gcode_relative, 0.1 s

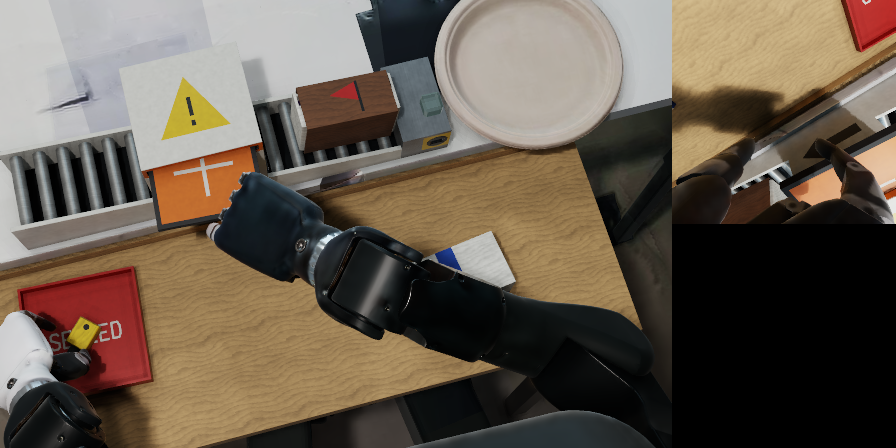R 442 105 123, 23 8 -97, 44 88 18, 43, tips -15 79 179, -17 140 189, -23 86 125, -40 84 125, -57 84 117. L 415 324 -22, 31 -40 -86, 75 66 -4, 39, tips 21 92 170, 22 154 175, 26 105 118, 46 107 114, 62 108 107. Camera 123 74 1121, 31 -5 -95, -17 -99 0

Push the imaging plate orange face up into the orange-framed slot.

T1 G91 G1 X3.2 Y0.0 Z-0.2 A0.0 B0.0 C0.0 S39.8
T2 G91 G1 X0.0 Y0.0 Z0.0 A0.0 B0.0 C0.0 S45.7
